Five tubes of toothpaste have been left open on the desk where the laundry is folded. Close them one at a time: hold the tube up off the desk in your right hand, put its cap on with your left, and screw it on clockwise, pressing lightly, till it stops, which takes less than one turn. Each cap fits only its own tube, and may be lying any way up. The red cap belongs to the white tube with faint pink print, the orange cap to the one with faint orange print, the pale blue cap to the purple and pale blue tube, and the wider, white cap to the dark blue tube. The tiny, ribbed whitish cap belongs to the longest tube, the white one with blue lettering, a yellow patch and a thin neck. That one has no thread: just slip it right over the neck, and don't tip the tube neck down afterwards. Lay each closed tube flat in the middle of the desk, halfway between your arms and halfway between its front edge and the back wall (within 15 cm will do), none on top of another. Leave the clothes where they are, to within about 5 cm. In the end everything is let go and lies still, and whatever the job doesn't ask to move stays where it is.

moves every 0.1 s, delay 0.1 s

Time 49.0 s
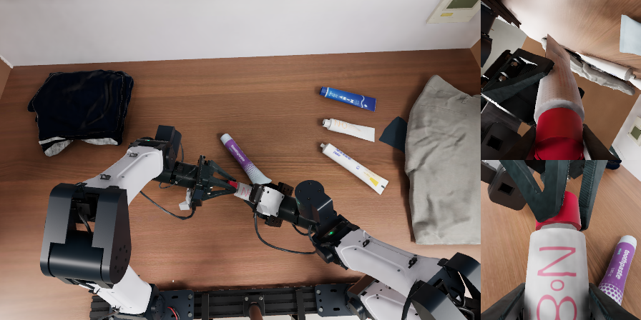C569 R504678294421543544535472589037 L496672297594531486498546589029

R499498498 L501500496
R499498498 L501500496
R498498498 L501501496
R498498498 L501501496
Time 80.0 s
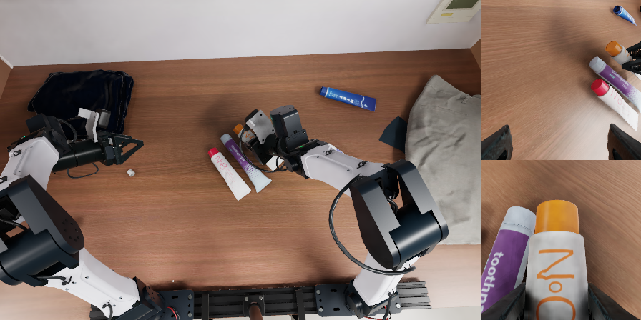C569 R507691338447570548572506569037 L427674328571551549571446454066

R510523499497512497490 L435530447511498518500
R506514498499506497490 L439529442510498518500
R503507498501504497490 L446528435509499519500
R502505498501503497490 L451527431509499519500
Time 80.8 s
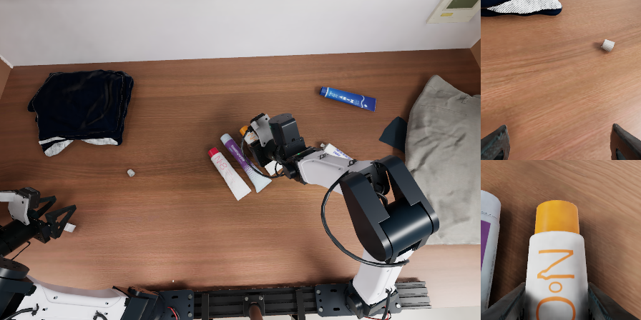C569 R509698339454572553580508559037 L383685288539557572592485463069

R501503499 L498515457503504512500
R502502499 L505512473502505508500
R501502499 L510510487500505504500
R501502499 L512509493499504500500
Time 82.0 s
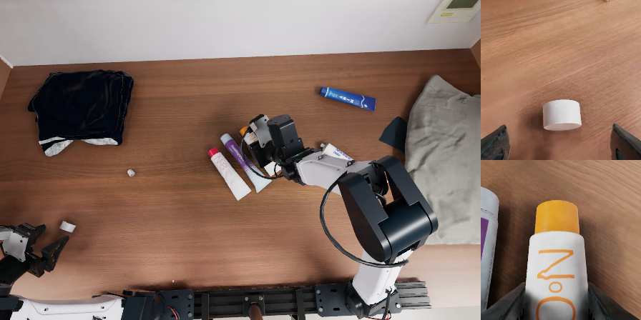C569 R509698338456572553581507559037 L380690273533559574591500460069

hold
hold
R501501499500500500514 L501504502500497499500
R501501499500500500512 L502508503500495499500
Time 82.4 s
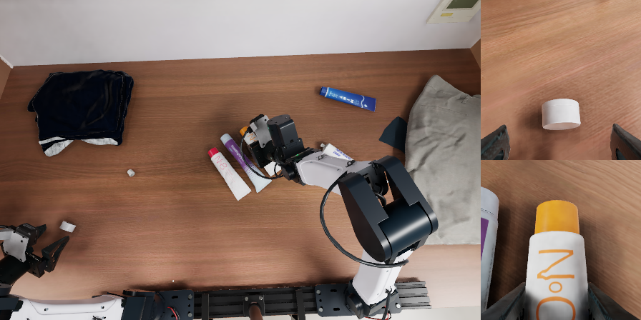C569 R509698338456572553581507558038 L381691273533559574592499460069

R500501500500500500510 L503514507500494499500
R498497502 L504516512501495499500
R498492503 L504512513501496498500
R498487502 L505508515501497497500
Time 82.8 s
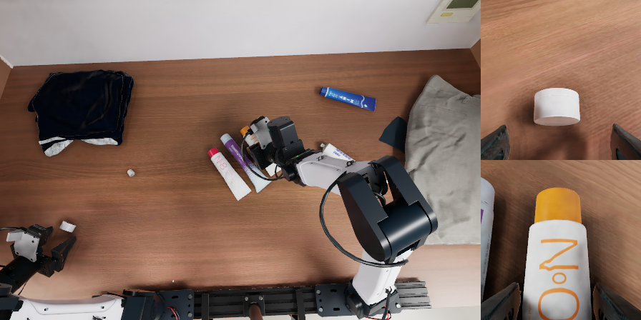C569 R510699337457573553581506558049 L382698273528561574593501464069

R500465503 L503504513502498497500
R503443503502498500500 L502501510502498497500
R518434527506490497500 L500498508502499497500
R529429557512482495500 L500496507503499498500
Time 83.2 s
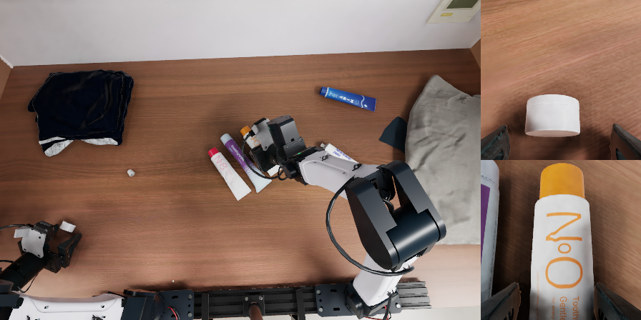C569 R513697334460579546581508558049 L383700275528561574594499465069

R546446573516475494500 L499496507
R552471570515469493500 L498495507
R556498555513466492500 L498496507
R558505549513465493500 L498496506
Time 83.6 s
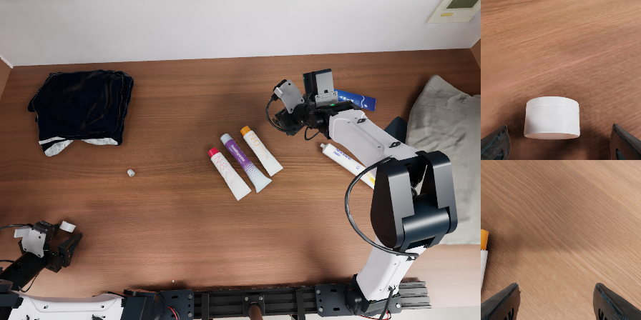C569 R531684355459579545572497570049 L383699275529560575594498465069

R561499543517465496500 L498497504
R564493542521466499500 L497498502
R569493534524468500500 L497499501
R572495528525470501500 L497500501
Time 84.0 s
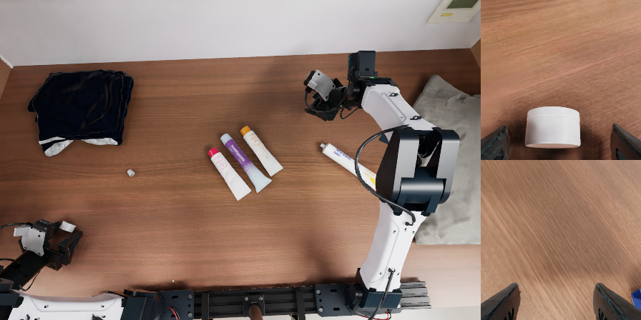C569 R559690370451578539549487586049 L383699276529558576594497466069

R563494518524473501500 L498500501
R553492514524476502500 L498499500
R532488510521481502500 L498499500
R517486508518485502500 L498499500
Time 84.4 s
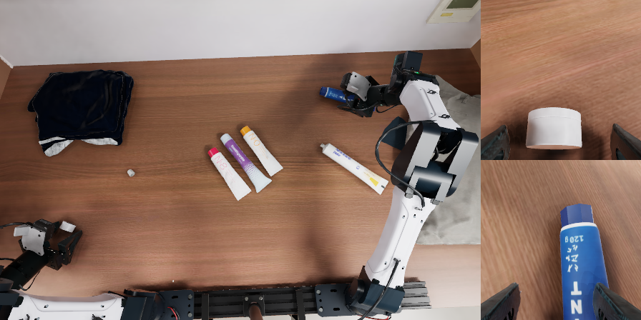C569 R580693373444573541534475591049 L383699277529558576594498466069

R504485506512490502500 L498499500
R498486505509493502500
R497489504506495502500
R497490503505496503500
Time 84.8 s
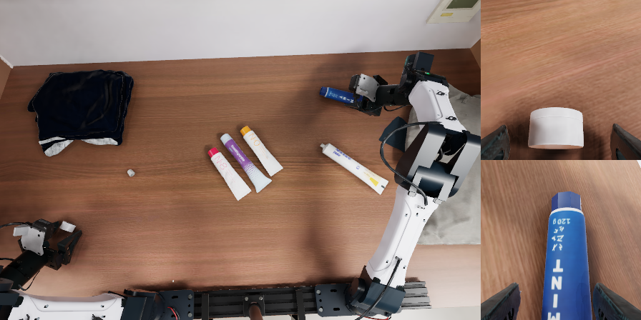C569 R583692374441569542527467591049 L383699277529558576594498466069

R498490503504497503500
R497491503504497503500
R498492503503498502500
R499495502
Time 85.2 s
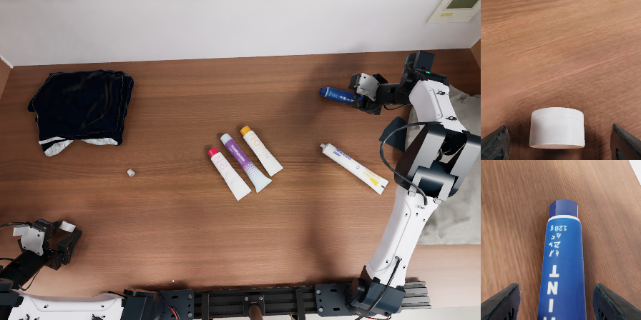C569 R582690374440567543525465590049 L383699277529558576594498466069

R500497501
R500500500
hold
hold
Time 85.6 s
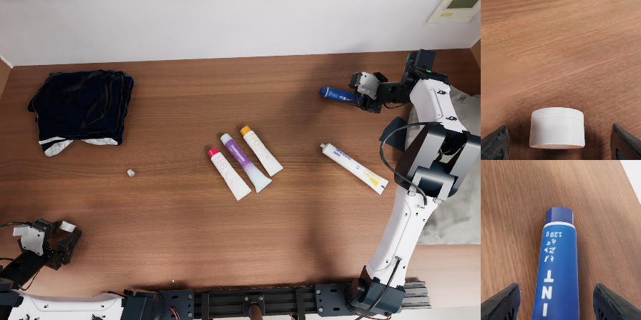C569 R582689375438566543524464590049 L383699277529558576594498466069

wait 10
R499504504 L500500500499500501460
R497507508 L500500500499500501460
R493514512 L500500499499500500477
R489517514 L501500500500500500493
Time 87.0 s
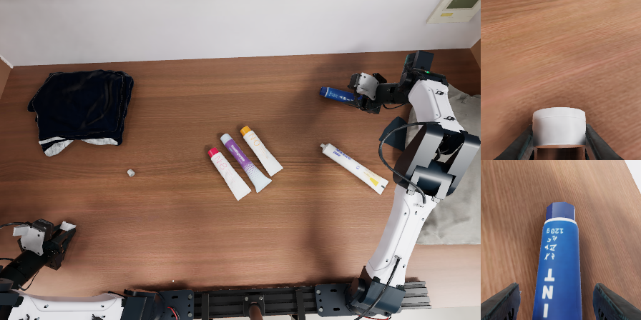C569 R582692376438566543525465590049 L382699277529558576594499466033

R488514513 L500500500500500500493
R487510513 L501500500500500500493
R491502511 L500495500
R494502508 L500491500
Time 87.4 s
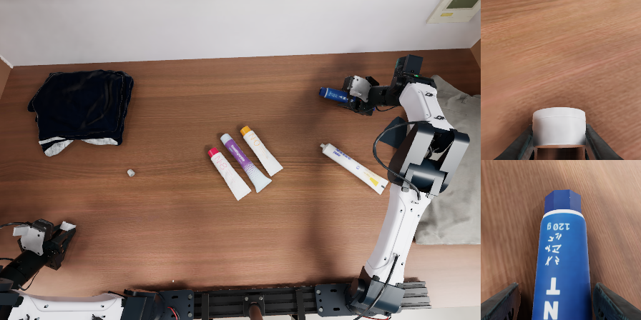C569 R580697378438566542525466591049 L382699277529558576594499466033

R496502506 L506473511499501496490
R496502505 L512456523498502492490
R496502505 L524445540497502486490
R496502505 L533444551495502481490
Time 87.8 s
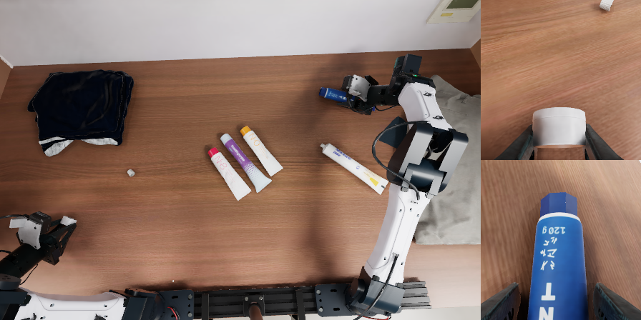C569 R579697378438566543526466590049 L386691281535558573592492462033

R496502503 L546446553492501475490
R498502502 L552447551490500472490
R499502501 L558448546487499471490
R500502500 L562450543485499470490
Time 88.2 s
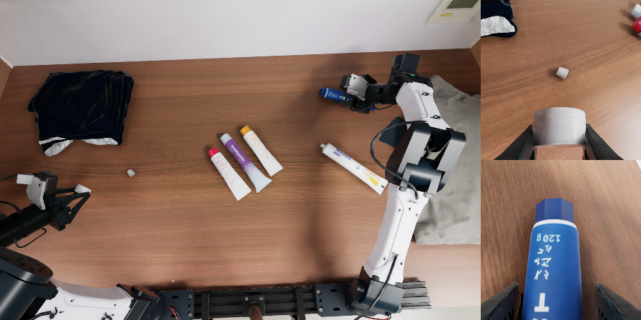C569 R578697380438566543525464590049 L403675297554556563584467457033

R501502500 L568455540481499470490
R501503499 L572460538478500469490
R501502500 L577469534472501470490
R501502499 L580476532469502470490
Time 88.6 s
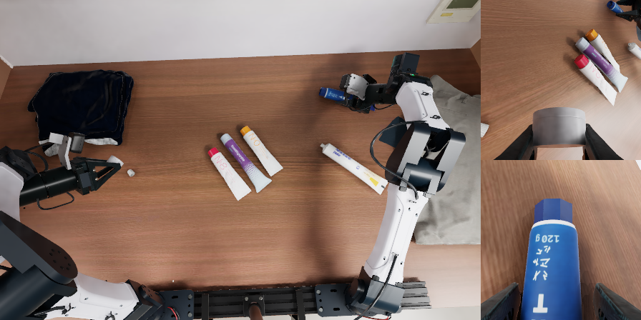C569 R578697380438566543525464590049 L431662312574551544566435463033

R501502499 L581489528464503472490
R501502499 L582502526459503473490
R500502499 L583513519456503477490
R500502499 L584516514455504481490
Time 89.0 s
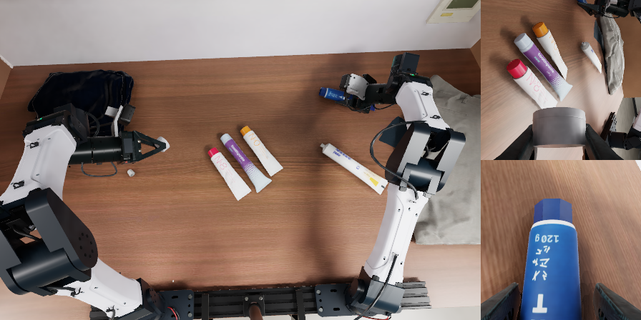C569 R578697380439566544525464590049 L456660319587545522549415481033

R501502499 L573514509460503486490
R500502499 L562512505465502489490
R500502499 L539508503474500493490
R500502499 L522504504482498494490
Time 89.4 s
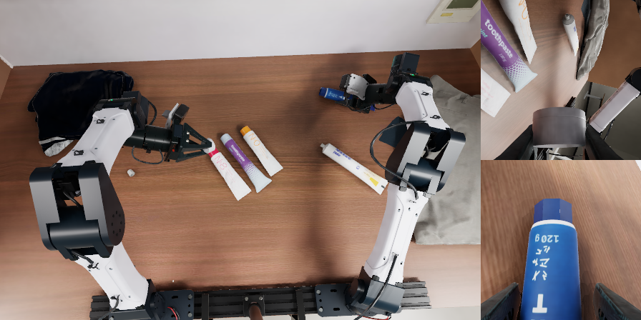C569 R578697380439566544525464590049 L481665320592540497540409512033

R500502499 L509502505489497496490
R500502499 L503502505494497496490
R500502499 L502502505496498496490
R500502499 L502502503497499496490
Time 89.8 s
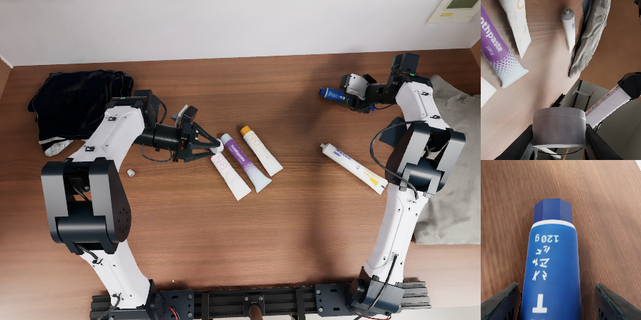C569 R578697380439566544525464590049 L485665320592538495538410522033

R500502499 L502502503497500497490
R500502499 L502502503498500497490
R500502499 L501502503
R500502499
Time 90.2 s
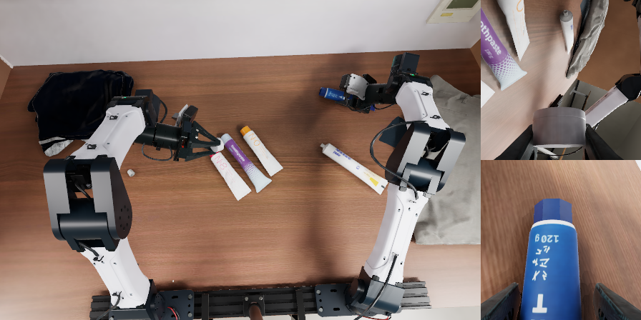C569 R578697380439566544525464590049 L485666321593536495536410523033

R500502499
R500502499
R500502499
hold
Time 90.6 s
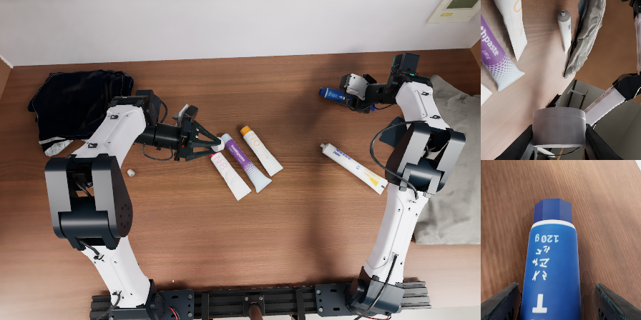C569 R578697380439566544525464590049 L485666321593535495535409523033

R500502499
R498502500
R495502500
R495502500
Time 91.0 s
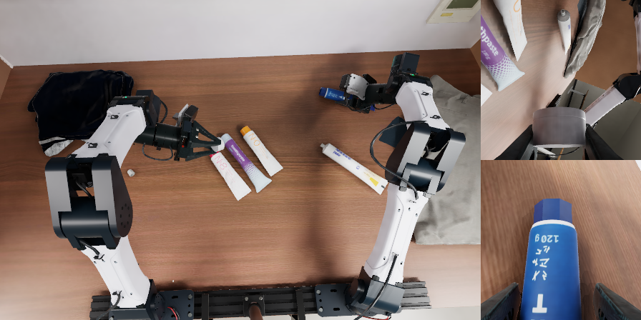C569 R578697380439566544525464590049 L485666321593535495535409523033

R496502499
R497503497499500500468
R497502497499500501468
R497500498499500501482
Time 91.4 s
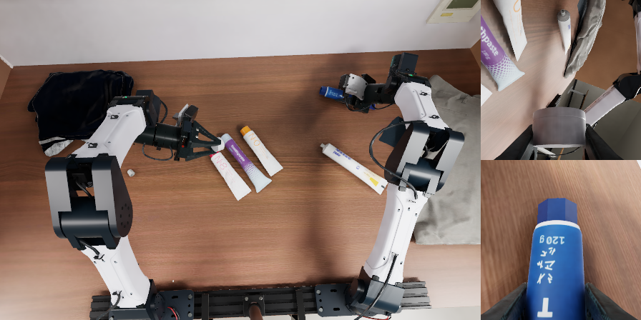C569 R578698380439566544525463589035 L485666321593535495535409523033

R497500497499500501482
R497500497499500501482
R497500497
R498500497
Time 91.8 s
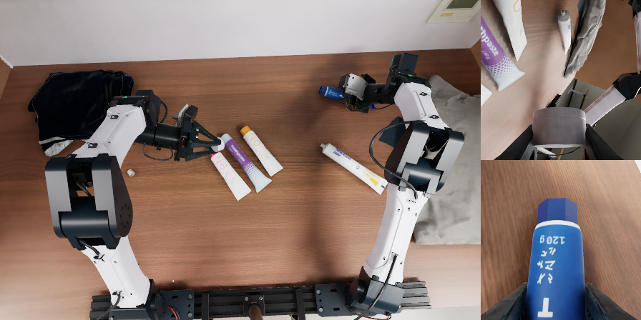C569 R578698381439566544525463589035 L485666321593535495535409523033

R498496497
R498491497
R481479494500495502490
R465466491502491504490
R439459483505484508490
R419453477509478511490
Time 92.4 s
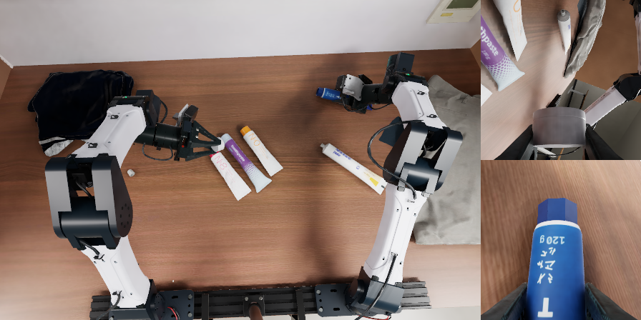C569 R571697378436567539521466592035 L485666321593535495535409523033

R410447470511475515490
R411442467514474518490
R417436462516474521490
R422433458516475522490
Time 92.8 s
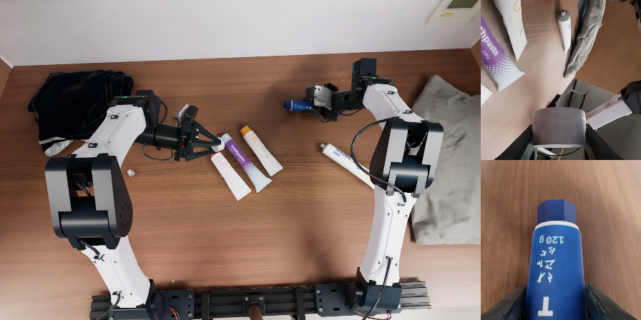C569 R545696367423560523503467594035 L485666321593535495535409523033

R427431451517475523490
R430430447517475524490
R435434442517475525490
R439439438516475526490
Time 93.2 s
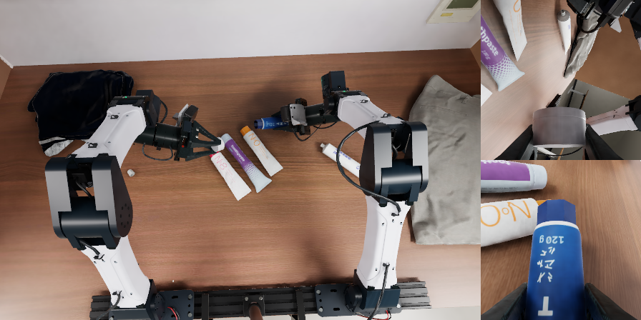C569 R521690349411546506486461591035 L485666321593535495535409523033

R450449450513482521490
R458456465511489517490
R474455481507495512490
R485454488501498510490
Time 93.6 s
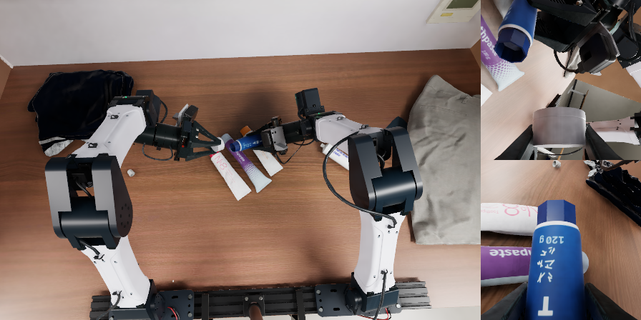C569 R503687333406533494476448582035 L485666321593535495535409523033

R493455496501499508490
R497457499502499508490
R498459500504498508490
R498459500505498508490
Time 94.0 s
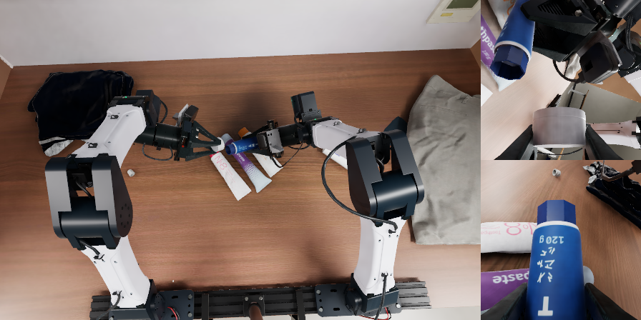C569 R502686332406532494478451585035 L485666321593535495536409523033

R498459501506497508490
R497459501506497508490
R498462502506497507490
R498472502505498506490
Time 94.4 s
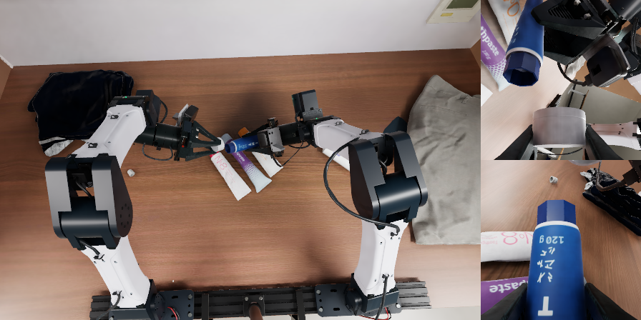C569 R502682331405530494479450584035 L485666321593535495536409523033

R499483503503499504490
R500492504
R500496504
R500498503
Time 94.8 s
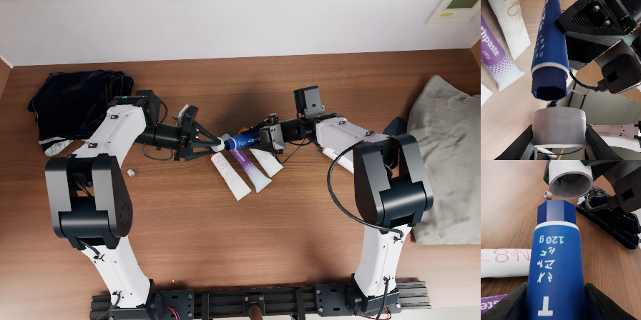C569 R501677331404526492479447582035 L485666321593535495536409523033

R500499502
hold
hold
hold
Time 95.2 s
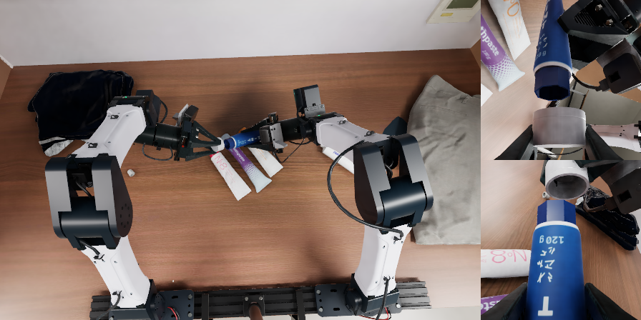C569 R501676332404525493480446582035 L485666321593535495536409523033

L501501499
L503503499500500499490
L505505499
L507506499499501498490
L508506498
L507505498
L506502498
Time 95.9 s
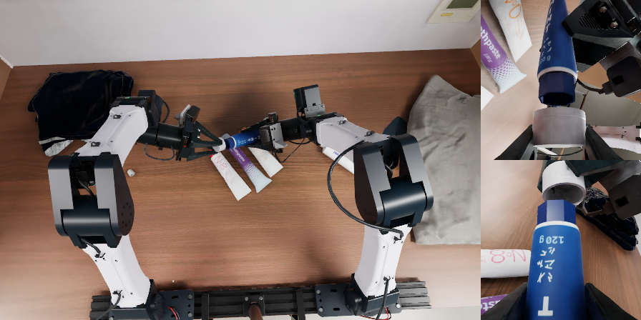C569 R501676332404525493480446582035 L486668322593535494536410523033

L504500499
L504500498
L504500498
L504500498
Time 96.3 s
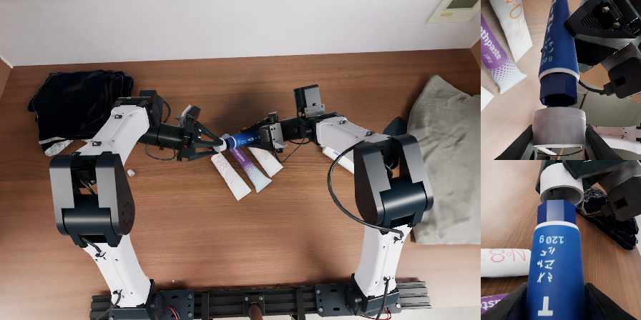C569 R501676332404526493480446582035 L486668322593535494536409523033

L503500498
L502500497
L501501497
L501502497
